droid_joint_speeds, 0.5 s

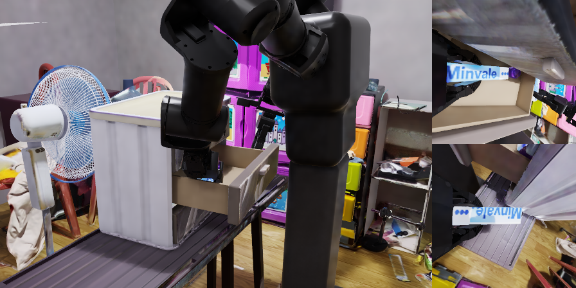R joints -42 -68 68 -141 -118 45 -59, 245 -137 126, 21 24 -95, 51 -85 -10, 42. L joints 148 69 97 -141 40 0 -13, 208 237 148, 26 -61 -74, -92 -40 0, 38. Camera -286 998 540, 50 -82 -29, -85 -52 0

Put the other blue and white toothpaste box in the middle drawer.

[0.00, 0.00, 0.00, 0.00, 0.00, 0.00, 0.00, 0.77, 0.00, 0.00, 0.01, -0.01, 0.00, 0.01, 0.00, 0.49]
